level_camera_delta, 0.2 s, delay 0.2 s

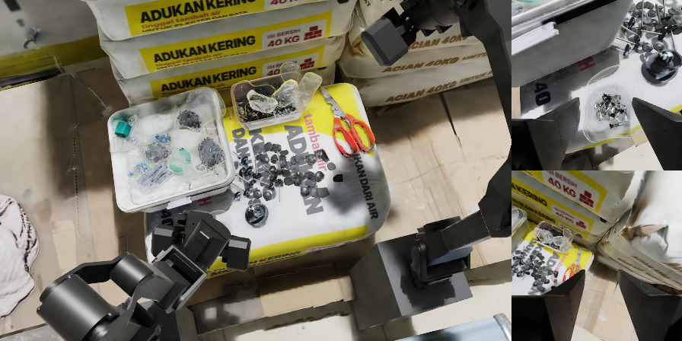R 232 646 508, -13 85 51, 78 -23 58, 39. L -95 995 250, 13 78 61, 98 -4 -17, 65. Camera 1025, 0 93 36, 100 0 0

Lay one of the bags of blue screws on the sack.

R500500500500500500501 L498468494500500500501
